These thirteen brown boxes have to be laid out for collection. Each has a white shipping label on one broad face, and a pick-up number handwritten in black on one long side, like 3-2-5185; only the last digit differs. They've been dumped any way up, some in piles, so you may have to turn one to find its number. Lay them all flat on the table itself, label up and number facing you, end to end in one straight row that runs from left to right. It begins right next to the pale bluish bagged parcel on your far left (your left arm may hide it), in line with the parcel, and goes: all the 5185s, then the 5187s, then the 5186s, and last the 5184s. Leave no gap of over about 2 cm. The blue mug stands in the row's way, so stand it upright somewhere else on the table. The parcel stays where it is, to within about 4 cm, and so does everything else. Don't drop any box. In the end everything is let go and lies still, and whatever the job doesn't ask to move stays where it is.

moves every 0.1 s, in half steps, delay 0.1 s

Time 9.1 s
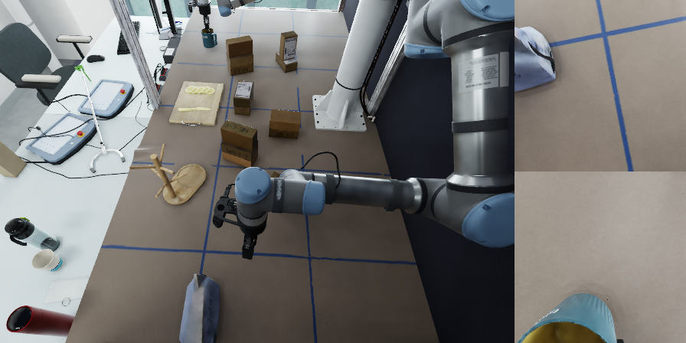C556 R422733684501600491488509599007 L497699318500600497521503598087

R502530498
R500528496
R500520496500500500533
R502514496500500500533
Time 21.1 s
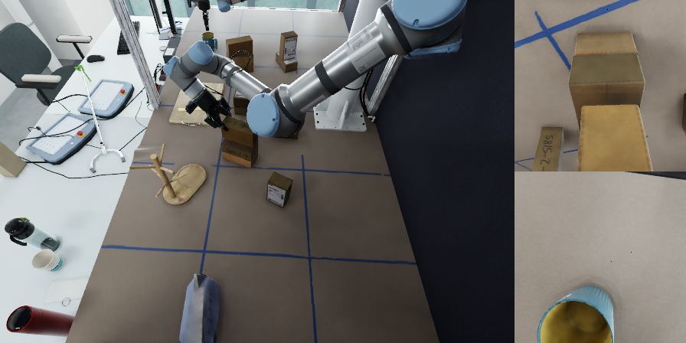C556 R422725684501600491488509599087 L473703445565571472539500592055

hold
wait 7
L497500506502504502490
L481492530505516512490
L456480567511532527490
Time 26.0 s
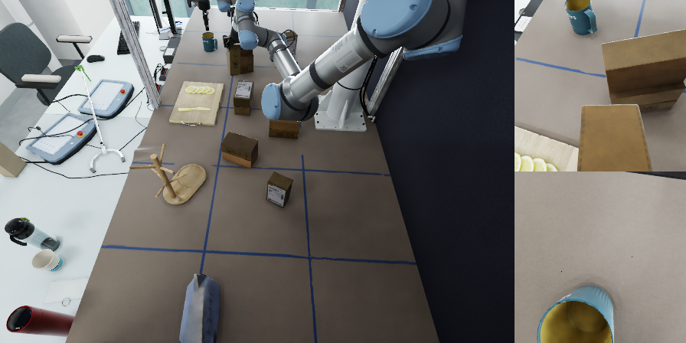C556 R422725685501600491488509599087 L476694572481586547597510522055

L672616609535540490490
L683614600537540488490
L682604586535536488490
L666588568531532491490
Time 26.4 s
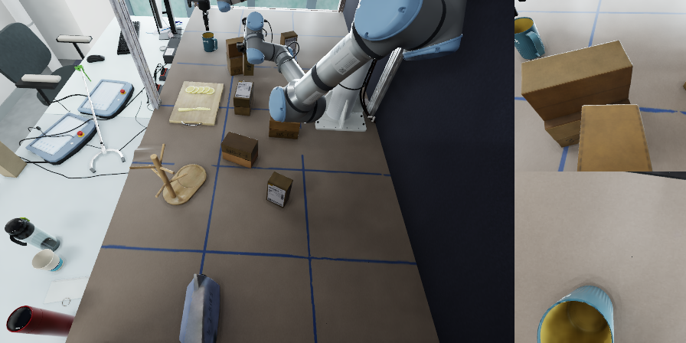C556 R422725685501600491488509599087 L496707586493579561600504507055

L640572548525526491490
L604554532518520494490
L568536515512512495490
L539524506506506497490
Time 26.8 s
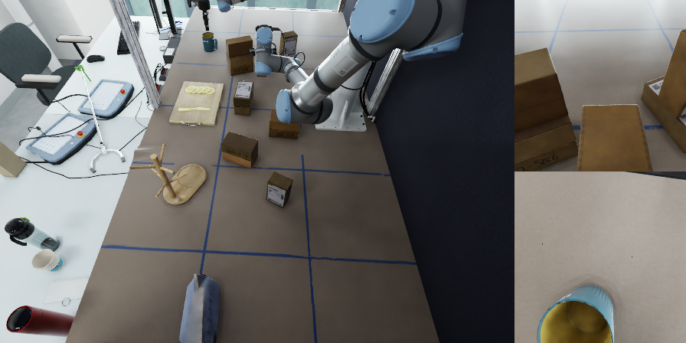C556 R422725685501600491488509599087 L512714592502572570600501496055

L518516500
L508512497
L502510496
L499510494
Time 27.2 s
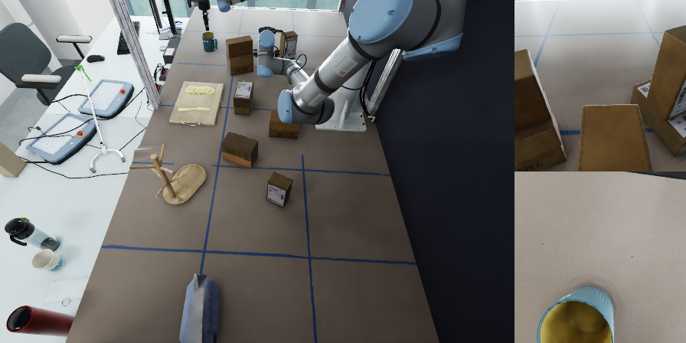C556 R422725685501600491488509599087 L515715593503571571600500495055

L499508494
L500506496
L500504498
hold
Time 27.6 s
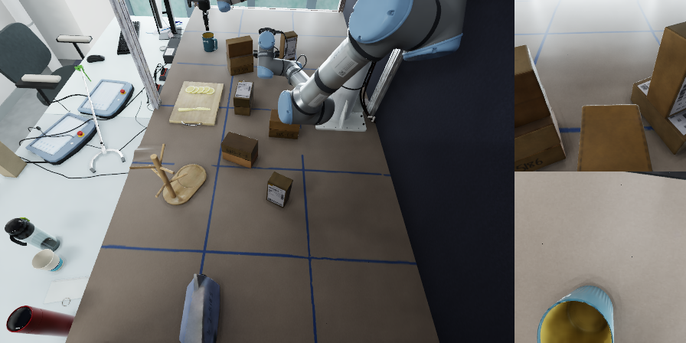C556 R422725685501600491488509599087 L515716592503571570600500495055

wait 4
L500510500
L500522500
L500528502
L500532502
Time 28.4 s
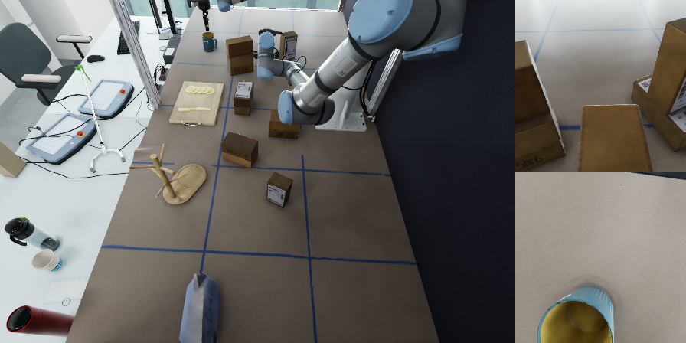C556 R422725685501600491488509599087 L515719592503571570600500495055

L500530504
L500526504
L500520504
L500512504
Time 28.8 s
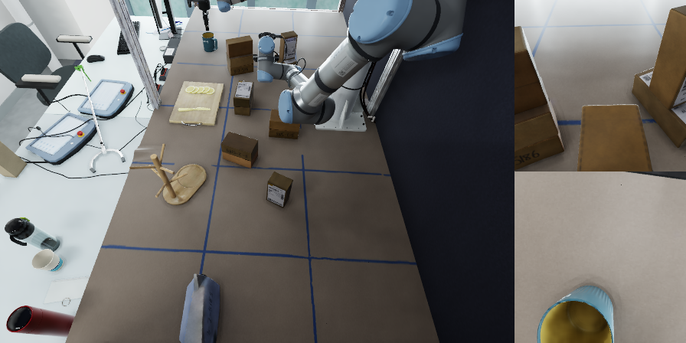C556 R422725685501600491488509599087 L514722592503571570600500495055

L500506504
L500502504500500500532
L500498502500500500532
L500496502500500500532
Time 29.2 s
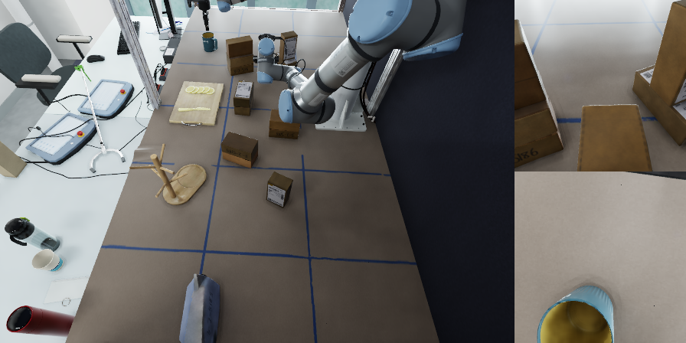C556 R422725685501600491488509599087 L514724592503571570600500495055

L500494502500502500532
L499486494500502500532
L498478484502502500516
L498470476
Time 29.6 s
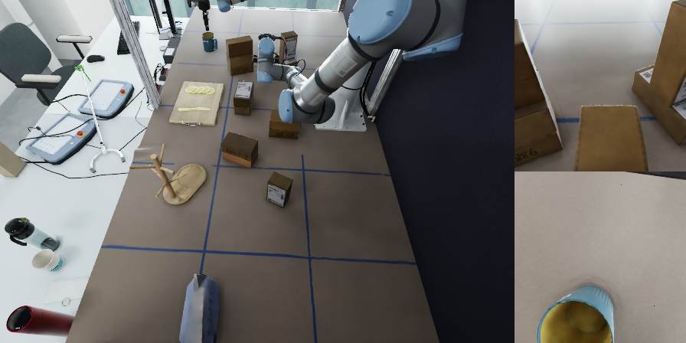C556 R422725685501600491488509599087 L515723592504571570600500495087

L495468466
L493472469
L495470468
L493470467
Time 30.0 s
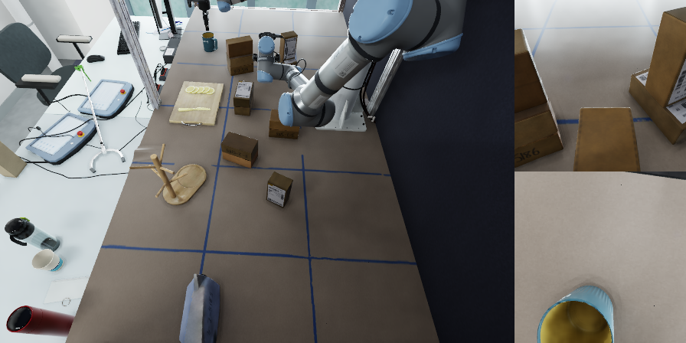C556 R422725685501600491488509599087 L515719589504571570600500494087

L494468464
L494466462
L493470467
L493478475
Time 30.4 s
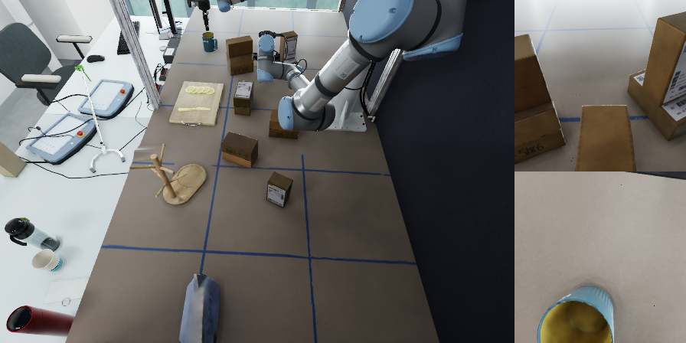C556 R422725685501600491488509599087 L515716586504571570600500494087

L494486482
L495494490
L495496492
L496498496
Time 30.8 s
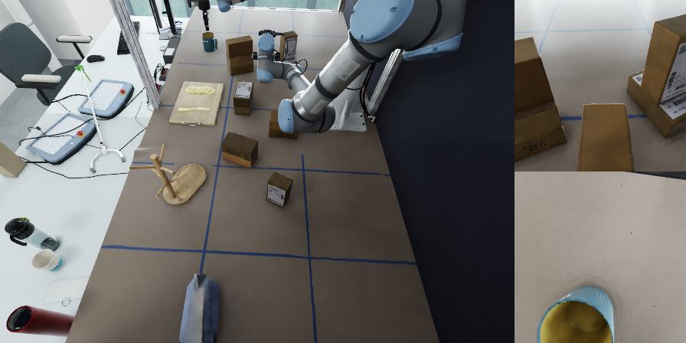C556 R422725685501600491488509599087 L514714583504571570600500494087

L496500498
hold
hold
hold
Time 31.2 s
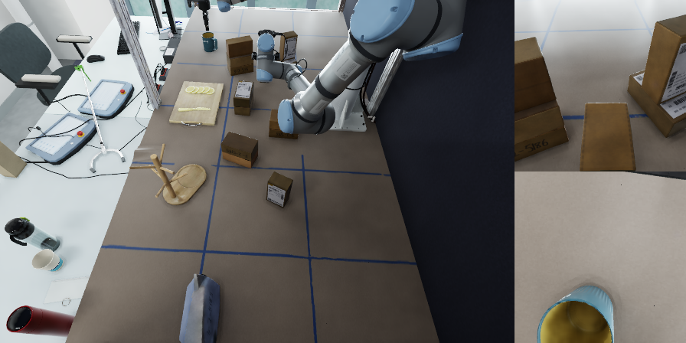C556 R422725685501600491488509599087 L514714583504571570600500495087

hold
L499496486
L495476450
L490452402
L490430360
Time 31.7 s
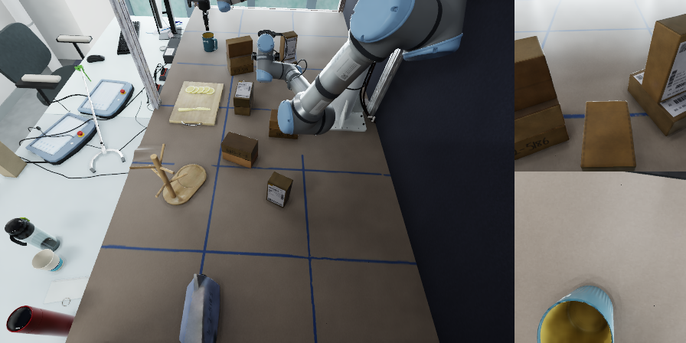C556 R422725685501600491488509599087 L514713581504571570600500495087

L494418342
L498424358
L502442395
L504464435
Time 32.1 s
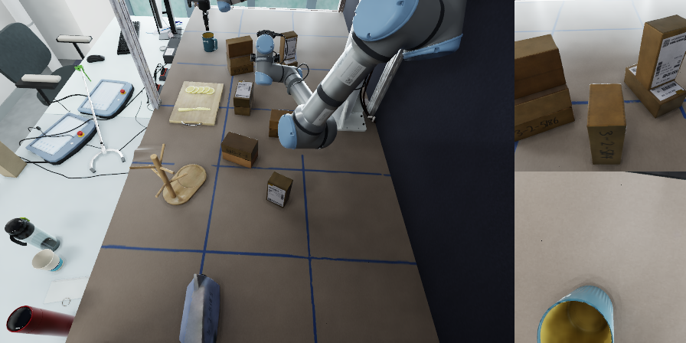C556 R422725685501600491488509599087 L512704562504571570600500495087

L503480466
L502490482
L501494492
L502496496
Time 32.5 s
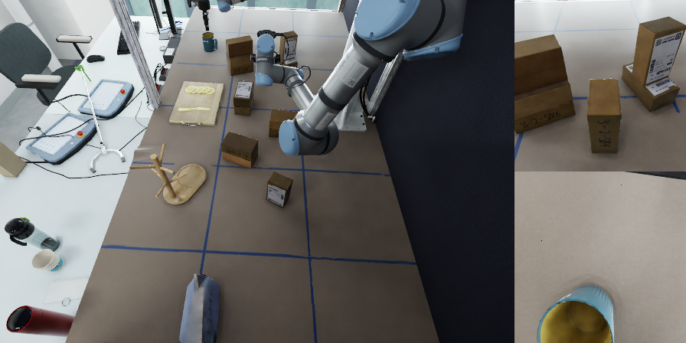C556 R422725685501600491488509599087 L513701558504571570600500495087

hold
hold
hold
hold
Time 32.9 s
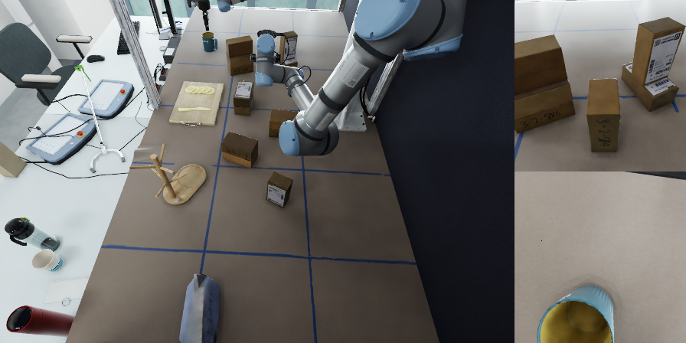C556 R422725685501600491488509599087 L513701558504571570600500495087

hold
R499498494
R500494476502500500500
R499486446504500500500
R499478408508500499500
R505470367510500501500
R515458332512500501500
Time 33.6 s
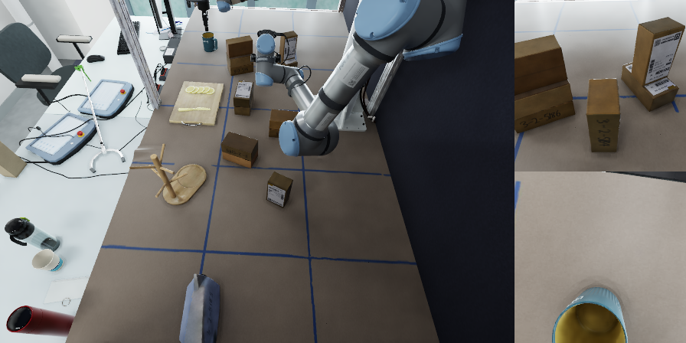C556 R422723677501600493488507599087 L513701558504571570600500495087

R530446302514500503500
R550432278514500503500
R575420261516500502500
R566436314512500503500
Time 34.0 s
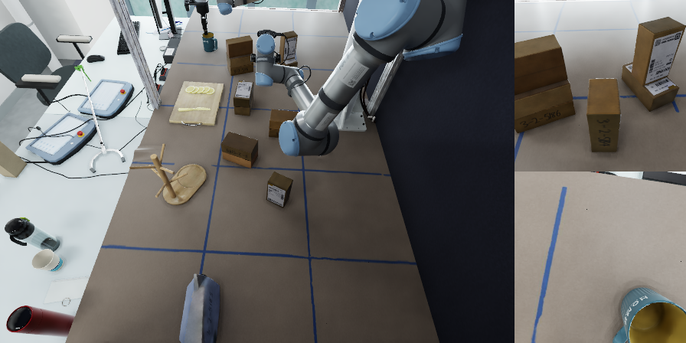C556 R424717657500600498488502599087 L513701558504571570600500495087

R586428312512500503500
R608418312513500505500
R637402303513500507500
R615420346511500505500
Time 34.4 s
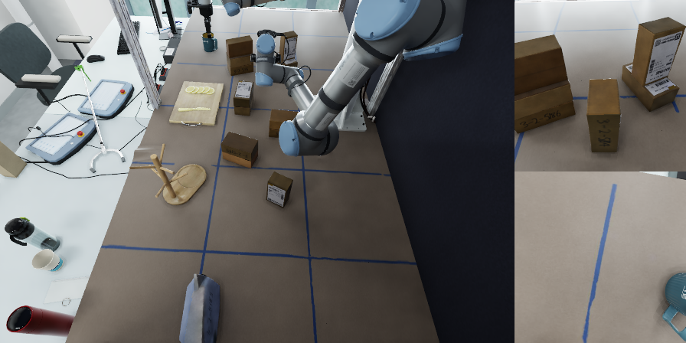C556 R436706630499600505488495599087 L513701558504571570600500495087

R634412350509500507500
R649408362509500507500
R667398367509500509500
R681394379509500509500
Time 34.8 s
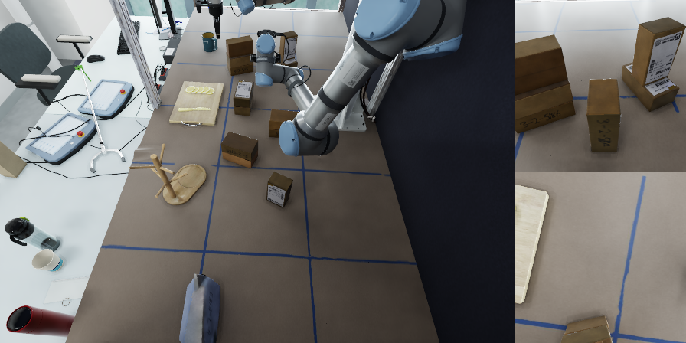C556 R452695612496600509488491599087 L513701558504571570600500495087

R683394399507500509500
R673402420507500509500
R655414442505500510500
R627430459503500508500
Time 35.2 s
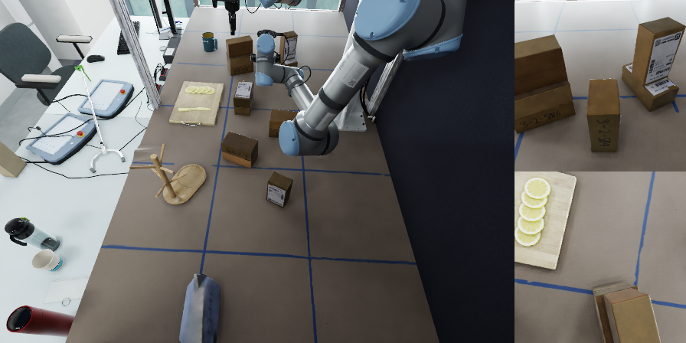C556 R473682600492599512489487599087 L513701558504571570600500495087

R594450474
R561468486
R535484492
R520492496
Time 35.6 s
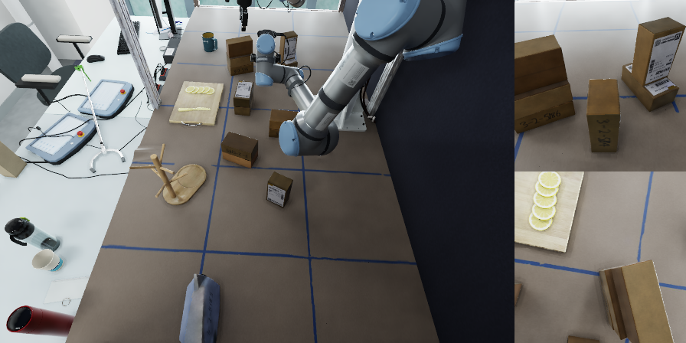C556 R483677597489599513489486598087 L513701558504571570600500495087

R510498497
R506500497
R504500498
hold
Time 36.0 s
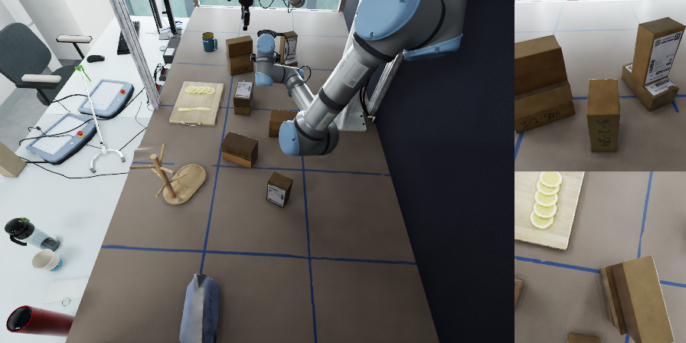C556 R485676597489599513489486598087 L513701558504571570600500495087

hold
R506512499502500502500
R516540502505502506500
R535582505507502513500
R557622504506504523500
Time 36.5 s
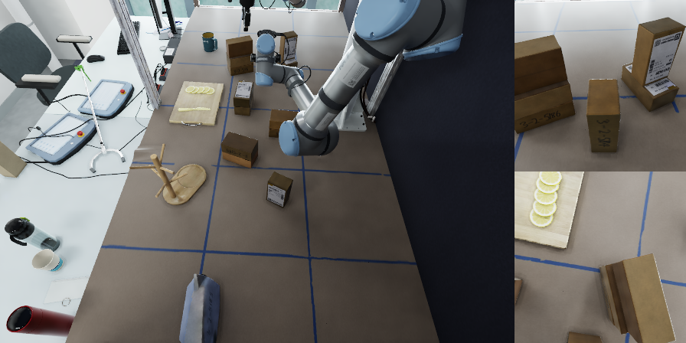C556 R486678596488598514490485598087 L513701558504571570600500495087

R583650504505506534500
R606660499500508542500
R626652495491510547500
R640630490483512550500
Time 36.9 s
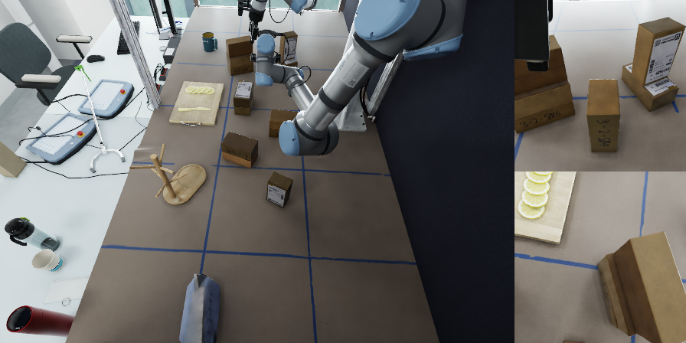C556 R495695597477596517494481598087 L513701558504571570600500495087

R641598486475514549500
R635566484468514543500
R615536484468512537500
R587516487473510527500
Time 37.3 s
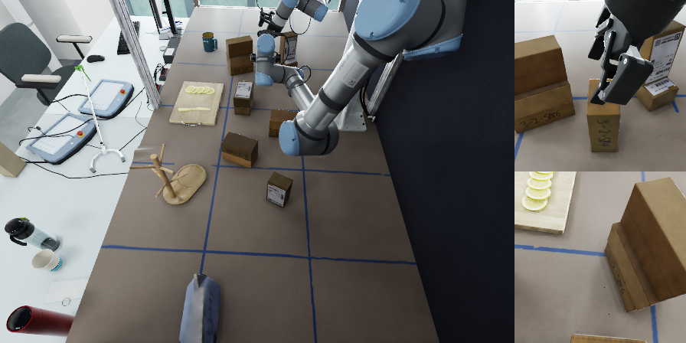C556 R511709596459590511502489599087 L513701558504571570600500495087

R558506492480506518500
R532500495487504509500
R516500498492502505500
R506500499
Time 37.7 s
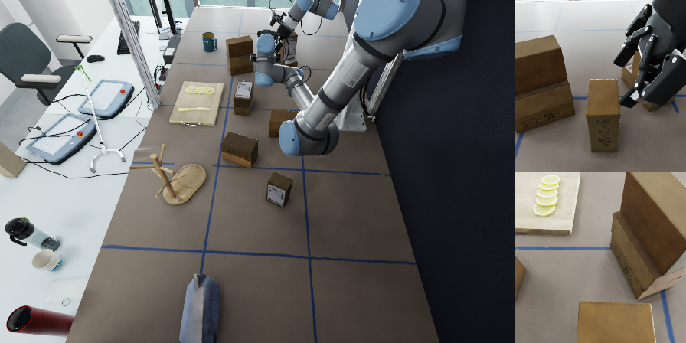C556 R520710594451587503506499600087 L513701558504571570600500495087

hold
hold
hold
hold
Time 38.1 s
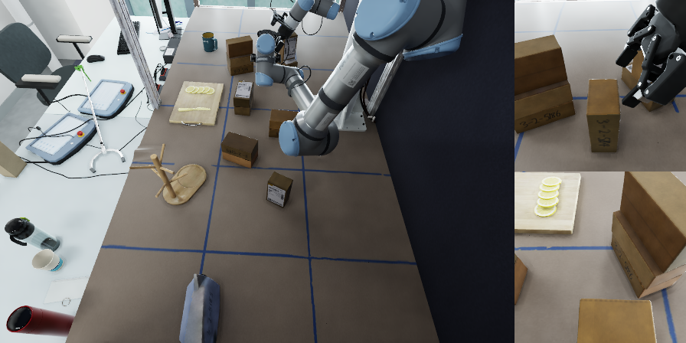C556 R521710594450587503506500600087 L513701558504571570600500495087

hold
R494508503490494501500
R490516505478488502500
R487524507466484503500
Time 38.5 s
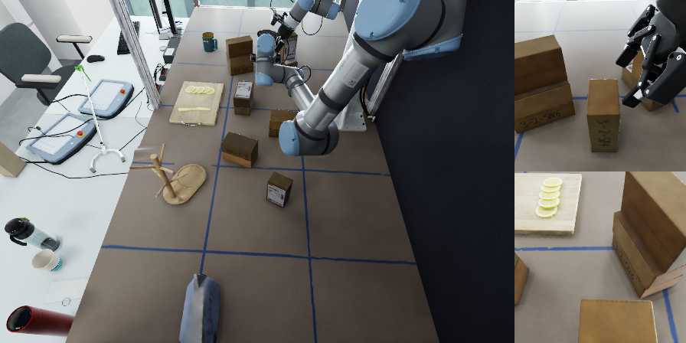C556 R520711594450587500505503600087 L513701558504571570600500495087

R485528510458480504500
R481532510466484503500
R479536508476488502500
R481534508486494501500
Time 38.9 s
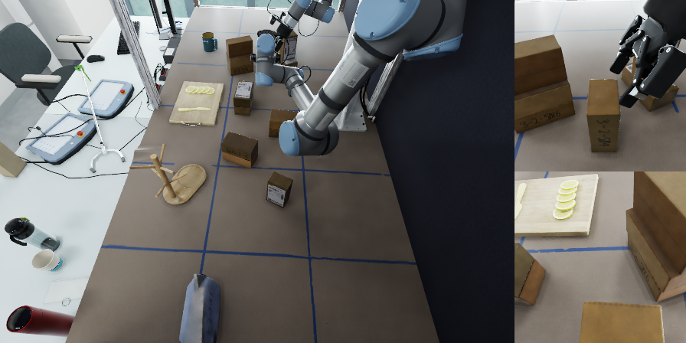C556 R519714595449585485498517599087 L513701558504571570600500495087

R483528496494496501500
R488520485
R490516485506504499500
R491514487514508499500
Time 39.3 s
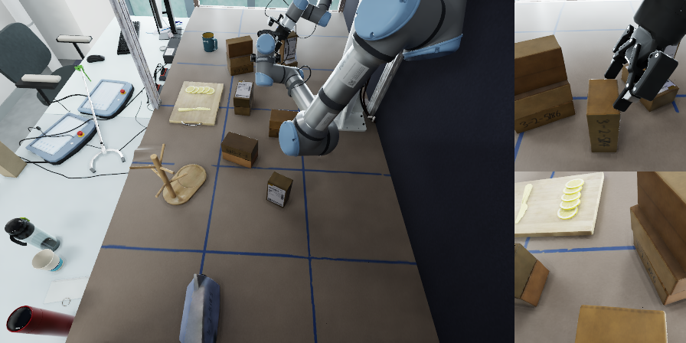C556 R516717594449584480496521598087 L513701558504571570600500495087

R489518495524514498500
R488522499532518497500
R486522501530518497500
R486524503526514497500
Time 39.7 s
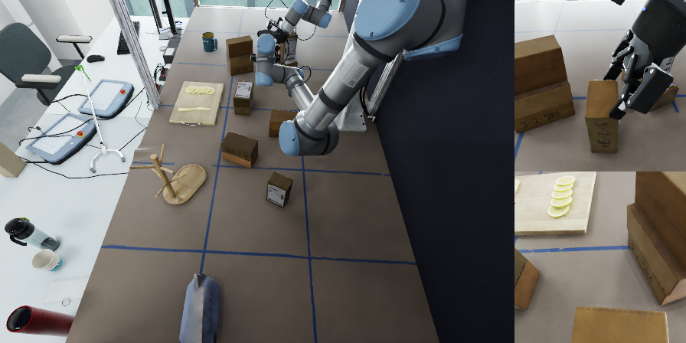C556 R515720594449586492502511599087 L513701558504571570600500495087

R486526505522512498500
R484528506518510498500
R488522505514508499500
R490520503508504499500
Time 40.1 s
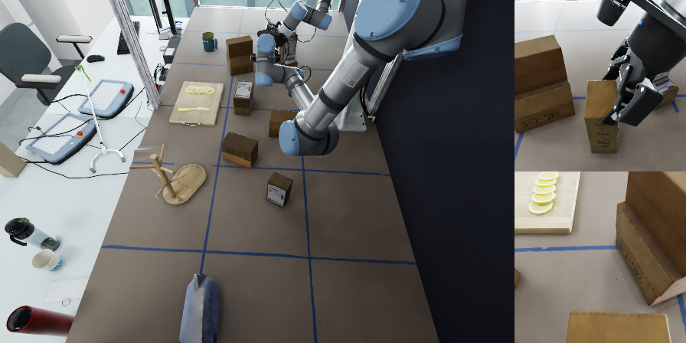C556 R513722594450587502507502600087 L513701558504571570600500495087

R490518503
R492514503
R494510501
R496504500500500500460
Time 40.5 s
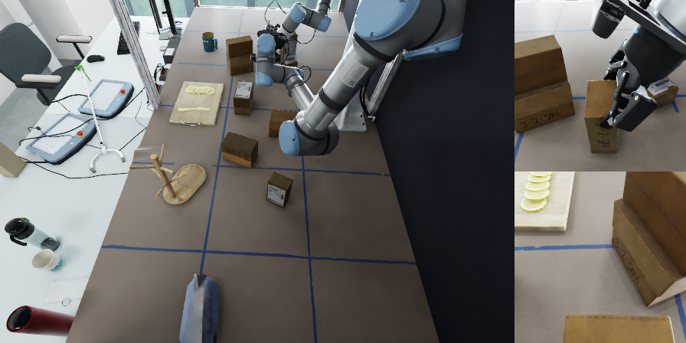C556 R512724595450587504508500600087 L513701558504571570600500495087

R498500500500500500460
R498496500500500500460
R498494500
R498482500502500500460
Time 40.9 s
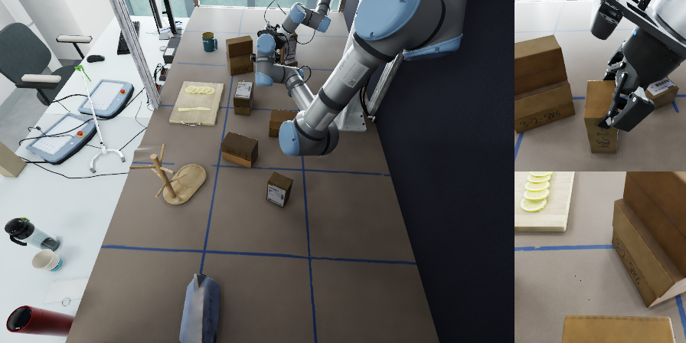C556 R512724595450587504508500600084 L513701558504571570600500495087

R498470500502500500460
R500460500500500500460
R500454500
R500460500
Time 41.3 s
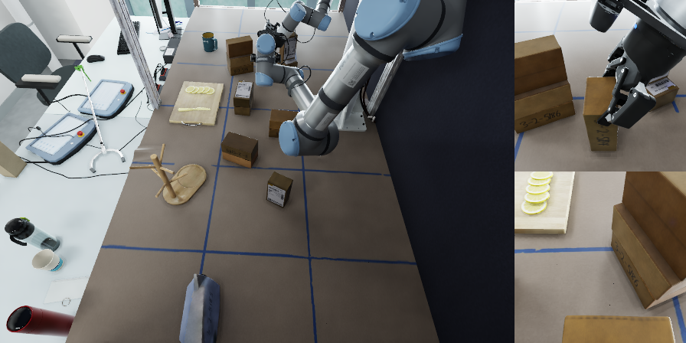C556 R512721595450587504508500600084 L513701558504571570600500495087

R500470500
R498482500
R498490500
R498494500
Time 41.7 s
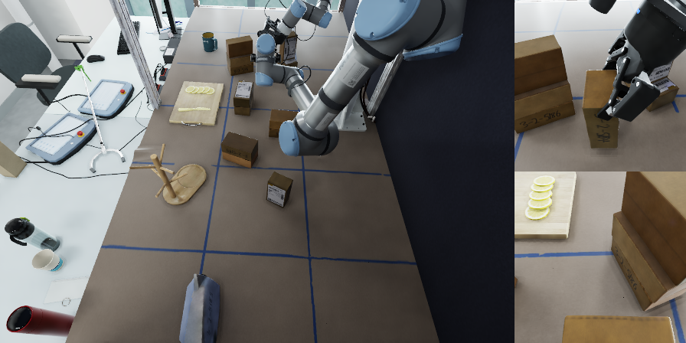C556 R512718595450587504508500600084 L513701558504571570600500495087

R500496500
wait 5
R497500508504500500490
R493492533512498497490
R487482568521494492490
